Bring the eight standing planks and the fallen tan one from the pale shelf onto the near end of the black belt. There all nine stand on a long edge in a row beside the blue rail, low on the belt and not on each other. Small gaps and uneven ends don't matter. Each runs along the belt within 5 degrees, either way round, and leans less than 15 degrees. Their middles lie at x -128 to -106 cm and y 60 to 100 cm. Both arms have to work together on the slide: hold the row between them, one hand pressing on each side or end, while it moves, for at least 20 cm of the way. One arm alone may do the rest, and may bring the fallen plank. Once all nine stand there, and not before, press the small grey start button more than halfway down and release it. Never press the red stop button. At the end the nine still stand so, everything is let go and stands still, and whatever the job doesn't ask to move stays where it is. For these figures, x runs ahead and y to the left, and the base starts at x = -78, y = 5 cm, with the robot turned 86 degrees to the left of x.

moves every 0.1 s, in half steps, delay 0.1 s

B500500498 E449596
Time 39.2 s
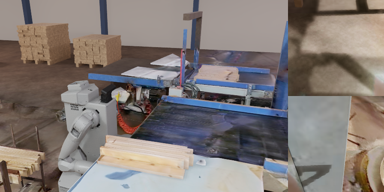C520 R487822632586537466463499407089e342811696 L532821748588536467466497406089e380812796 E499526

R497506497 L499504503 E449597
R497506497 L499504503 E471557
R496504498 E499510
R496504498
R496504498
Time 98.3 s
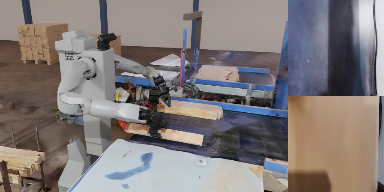C520 R530699615553575539472559424066e396637578 L546678678533570436470444423054e510657819 E490544

R552476572522502489490 L499496498
R542478554517502493490e528528511
R539480558517500493490e527534514
R539484563518500492490
R543492572519502493490
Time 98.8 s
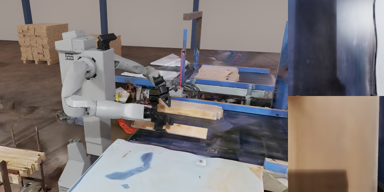C520 R538695626557568546474568432066e402643580 L546678678533570436470444423054e510657819 E490544

R532486553513500495490
R534478557515500494490e526538520
R542470559515502491490e528552528 L499496498
R543480565517502493490
R536504576517500497490
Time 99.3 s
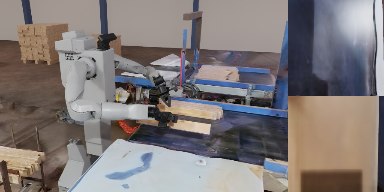C520 R547693637561560552477576439066e408650584 L547678678533570436470444423054e510657819 E490544

R534500585517498497490
R529488564513500495490
R528482555509500495490 L499498498
R531476556507502496490e527548538 L501498497
R533476555504502495490e527556545 L499502494
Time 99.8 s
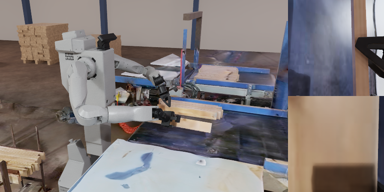C520 R552696652560556557477580444066e416661591 L547678678533570436470444423054e510657818 E490544

R528480563507500496490e528556546 L494506490
R512500563507498500490 L491526480
R506498541 L492538475
R507486519e502528522 L490540476
R512472500503502494490e499528522 L488536479
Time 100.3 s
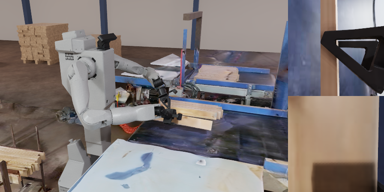C520 R556697661560557557477580445066e420671599 L545683674533570437470444423054e511659815 E490544

R508478505504502495490 L493526483
R499492517 L496522486
R499488514e500522519 L496518489
R503482510505500497490e499526522 L495518491
R506482510507500496490 L495516491
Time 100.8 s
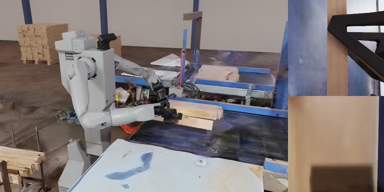C520 R557696660561556556477580445066e419675602 L544687671533570436470444423054e510662813 E490544

R502488511 L498516492
R502488499 L497514490
R504484495e499522522 L496512493
R502490496e498522520 L498508497
R498504508 L500504500
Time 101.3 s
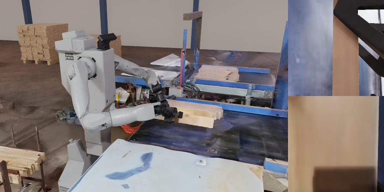C520 R559691660563553557479582447066e419677604 L543690669533570436470444423054e510663811 E490544

R492514510
hold
R506484490
R505486492
hold
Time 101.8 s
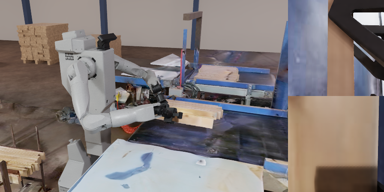C520 R557694661561554558478582447066e419679605 L543691669533570436470444423054e510664811 E490544

hold
hold
hold
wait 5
L498494497500500500460
L499492494500500500460
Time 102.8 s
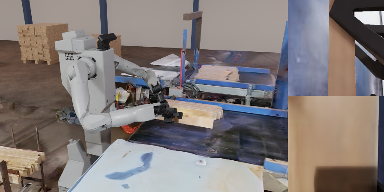C520 R557694661561554558478582447066e419679606 L543691669533570436470444423041e510664811 E490544

L499494494500500500467
L499496498501498502487
L501496502501498502490
L501496502500500500490
L501498502502500499490
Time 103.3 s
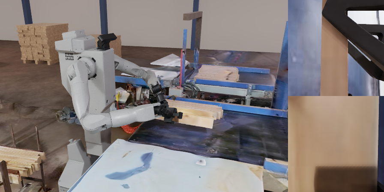C520 R557694662561554558478582447066e419679606 L542690668532570436470443423018e510664810 E490544

hold
L503496501
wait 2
R500498500500500500525
R500498500500500500525
R500498500500500500520 L500496500
L499486494
L499482494
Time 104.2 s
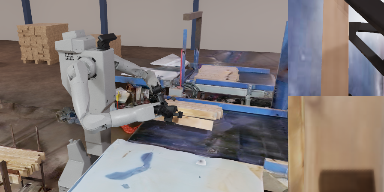C520 R557693662562553558479582447089e419679606 L543693670532572438471445421018e510664810 E490544

L500486496
L498490497
R498498497 L499492498
R497494495 L500494500
R490480476 L508498514
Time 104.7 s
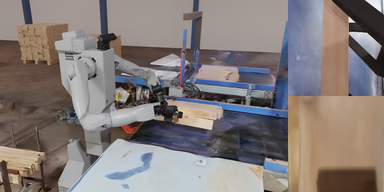C520 R557693662562553558479582447089e419679605 L542692669532571437471444422018e509664811 E490544

R483464456e482494490 L514500527
R479460441e476494486 L520504549
R478466439497504499500 L526510564504498500490
R470488457 L527516573511498498490
R470494464495502503500 L529514576514500496490
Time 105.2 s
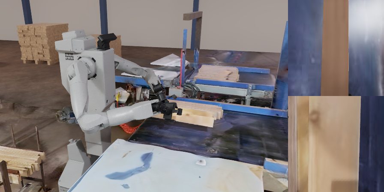C520 R554683652563552558480583447089e416677602 L546692677533571437470445422018e508662817 E490544

R477492469 L523510563514500496490e487490538
R480486470493504500500 L526506564516500495490e488488535
R477486469493504500500e476496491 L528506567518498494490
R473490470491504501500e472496491 L523512575520500495490
R482500481 L521508555514498496490
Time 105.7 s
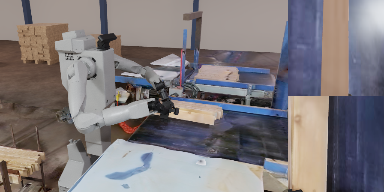C520 R549680644564555554479580444089e410675598 L551694692535576446467456416018e506659826 E490544

R478502483494502501500 L525502555515498494490
R475496478491504501500 L527502561518500492490
R470492473491506501500 L528506572523500491490
R479494473493506500500 L526504559518498494490
R478492474490506499500 L528504560517498493490
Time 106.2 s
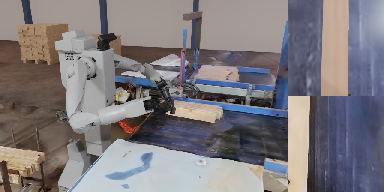C520 R544679640566558549477577440089e405673595 L557695706540581457466470411018e504654834 E490544

R471494475488506500500 L530506566521500492490e498462529
R464492475487506501500 L531510577524500490490e497458530
R474498476489504502500 L530498559517498493490
R472496472487506498500 L534494557515496491490
R464494470483508499500 L532504565519498493490
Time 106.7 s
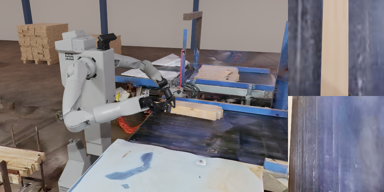C520 R538677634568561540475571435089e397669591 L563697720545584469464485408018e503647840 E490544

R458496476483508499500 L527510565519498493490
R451496464477510497500 L529516569519496493490
R442494457475512496500 L533516571519496493490e493470523
R432498459470510497500 L525524555514498496490e495472519
R437502461472510496500 L521518539507498496490
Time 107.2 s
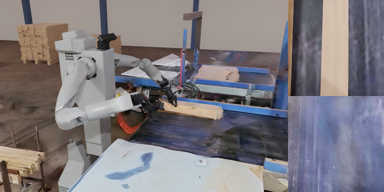C520 R526675626574564521471558424089e385662586 L567702734548586481463500407018e502644844 E490544

R450504471478508499500e445468489 L519510524
R472506484489504502500e470486497 L511520519
R489504497 L506534518
R495506503 L504538519e499492503
R497502502 L502534520e501488502
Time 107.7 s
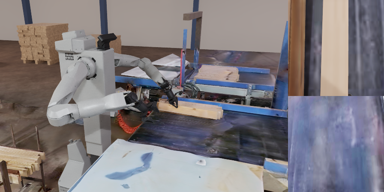C520 R520675621575565511469551420089e377657584 L570707736549585480463500407018e501643845 E490544

L507516512
L514502508
L511506507
L505514509
L502518508
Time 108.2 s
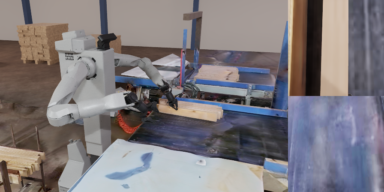C520 R520675621575565512469551420089e377657584 L570710737550585481463501407018e501642845 E490544

L501518509e505488497
L500514507e508484498
L504502507
L503500505
L502504508
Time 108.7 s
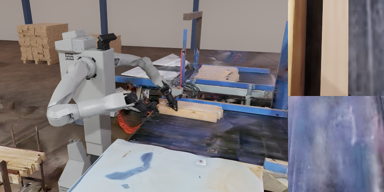C520 R520675621575565512469551420089e377657584 L570712737550585481463500407018e502641845 E490544

L502504508
L502504508
L501504506
L499504505
L499502505
L500500504
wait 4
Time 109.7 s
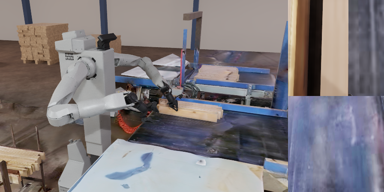C520 R520675621575565512469551420089e377657584 L571712738550584482464501407018e502641845 E490544

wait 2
L498498501500500500514
L500498500500500500513
L499498498500500500511
hold
L499498498
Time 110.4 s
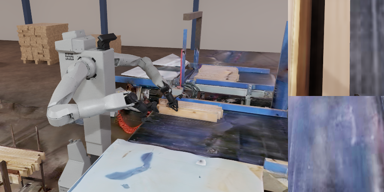C520 R520675621575565512469551420089e377657584 L571712738550585482464501407029e502640845 E490544

L499498498
L498492497
L499486498
L502456499
L505426497
L510428494
L516452495500502496500
L510486494509508495500
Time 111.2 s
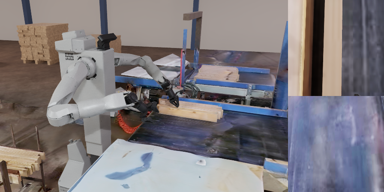C520 R520675621575565512469551420089e377657584 L573701737551584481464501407029e503638845 E490544

L507502491517514493500
L512500486522518487500e522488475
L515492477525522483500e524486470
L518486475527524482500
L518488475526524485500
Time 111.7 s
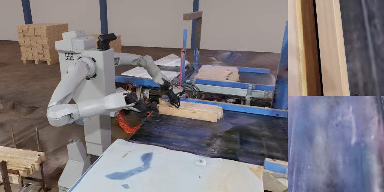C520 R520675621575565512469551420089e377657584 L575703734557582489451523416029e507636840 E490544

L517492478526524485500
L514496480529524485500
L510498478530524487500
L512496474527522486500
L512494474527522486500
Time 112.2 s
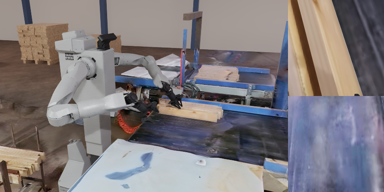C520 R520675621575565512469551420089e377657584 L578703730565576497440549436029e511636833 E490544

L513496478528524488500
L513498478531524489500e513504471
L516494479530522487500e523476463
L506498483517512493500
L502500485516512495500
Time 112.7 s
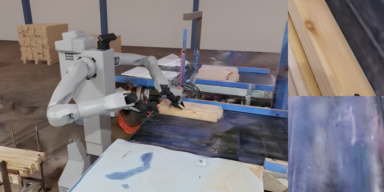C520 R520675621575565512469551420089e377657584 L581704727571570502437566459029e515634827 E490544

L515484482518514492500
L517482481513514490500
L511480484510508494500
Re488458512 L508492490510508494500e501474478
R498494501e488446514 L501498495511506498500e500466477
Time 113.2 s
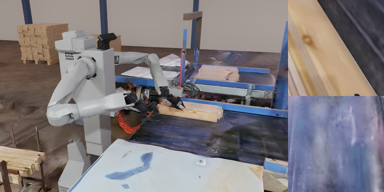C520 R520676622575565512469550419089e376656584 L583703724576565502438573472029e518628821 E490544

R500486496e489446516 L494498497512504505500e500460477
R502488496e488450519 L496498493512508500500e499462475
Re489454521 L501492495511506498500e498460473
R498504504e488456523 L495494499514502504500e498460473
R498508504e488456523 L494496494510504501500e497460472
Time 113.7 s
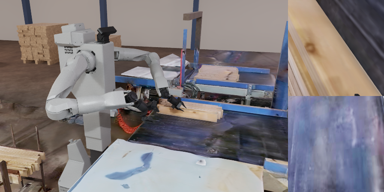C520 R520674621575565511469550419089e375646586 L584705723577564503438576480029e518623817 E490544

R498506501e488456523 L497490495514504501500e497460472
Re491468519 L494494497511502503500e497468479
R500504500e493480516 L492494498508500505500e499476487
R499506503 L497492499505500501500
R500508500 L497496499
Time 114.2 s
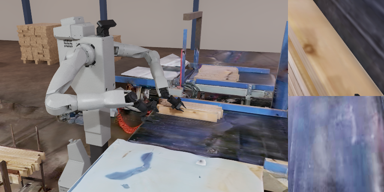C520 R519674622575565512469551420089e374641588 L584703723578563504438577485029e518619814 E490544

R501510497
R501508497
R498506501
hold
hold
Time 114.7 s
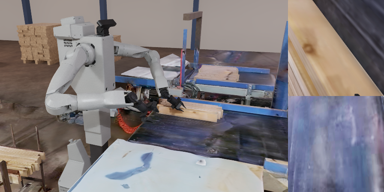C520 R520675621575565512469550419089e374641589 L583704723577563504438577485029e518619813 E490544

L500496500
L500496500
L500496500
R500496500 L500496500
L498496501
R500496500 L500496500
R500496500 L500496500
L500496500
L500496500
L498496501
R500496500 L500496500
L500496500
L498496501
L498496501
L500496500
L500496500
L498526501500500500471
L497556502500500500471
L494554501501500502484e478554499
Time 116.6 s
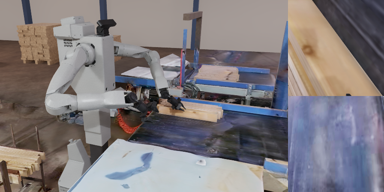C520 R520675621575565512469550419089e373641589 L584706723578562504439578485008e517620813 E490544

L489550502e474558504
L494548506
L498546515
L500534516e479534508
L505514513e479530515
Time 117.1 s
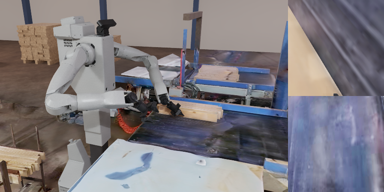C520 R520675621575565512469550419089e373641589 L583719724577564504438577486000e513631813 E490544

L508508521
L506514538
L513502541
L516494535e485504530
L513494534e482508529
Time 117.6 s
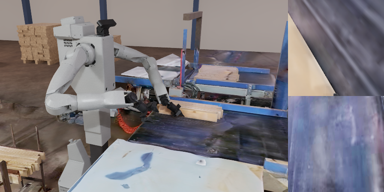C520 R520675621575565512469550419089e373641589 L585720728577564503437577486000e510634816 E490544

L511498538
L506504541
L509502539
L512500544
L516500551e483500531
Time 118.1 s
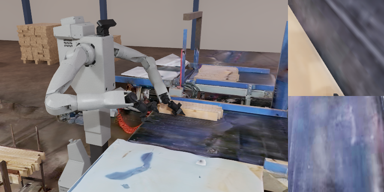C520 R520675621575565511469550419089e373641589 L587719732578563501438577485000e509634821 E490544

L519500559e481504535
L515506565504496500500
L518506566504496500500
L521504567504494500500
L521504571507492500500
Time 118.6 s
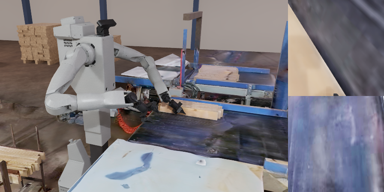C520 R519675621575565511469550419089e373641589 L589719736578563498437576485000e506634826 E490544

L523504577509492499500e482498532
L524504579509492499500e480500533
L521510583509492499500
L523506582509492499500
L524504579507492500500
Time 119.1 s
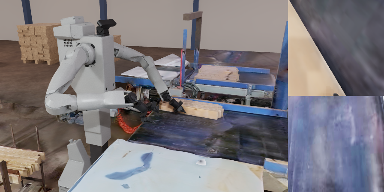C520 R519675621575565511469550419089e373641589 L591719743578563497437577485000e504634830 E490544

L524504579509492499500
L525502581509492499500e482496529
L525502581509492499500e482498529
L521508583507492500500
L526504582508492498500
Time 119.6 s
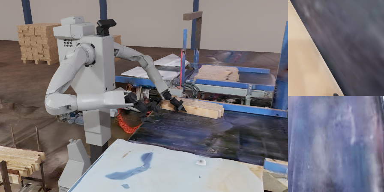C520 R519675621575565511469550420089e373641589 L593719748577564496437576486000e502633833 E490544

L527504589509490499500
L528504593511488498500
L526504590512488500500
L525506592513486499500
L525506592512486500500e484496524
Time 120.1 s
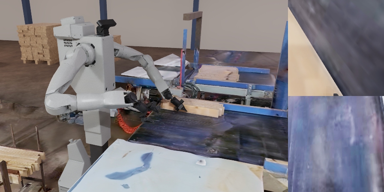C520 R519675621575565511469550420089e373641589 L594719750577563494436576486000e501633835 E490544

L525506592511488498500e482498525
L520508588512488497500
L521508590513488499500
L522508592512486500500
L524508595512486500500
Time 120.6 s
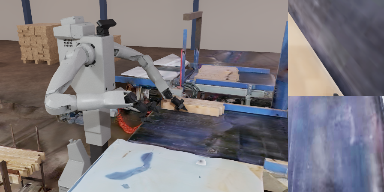C520 R519675621575565511469550420089e373641589 L595719752577563493437576486000e500633836 E490544

L524508595512486500500
L524508595513486499500
L524508595513484499500
L524508595513484499500
L524508595513484499500
L524508595513484499500
L524508595513484499500
L524508595513484499500
L512506567513484499500
L502506538513484499500
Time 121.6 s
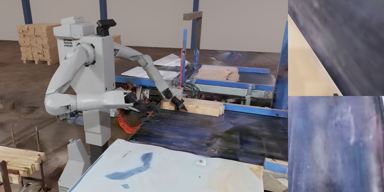C520 R519675621575565511469550420089e373641589 L595719752577563492436576486000e500633837 E490544

L494506513513486499500
L487502494510490501500
L480496475504494502500
L480460475490492503500
L481426483479490503500
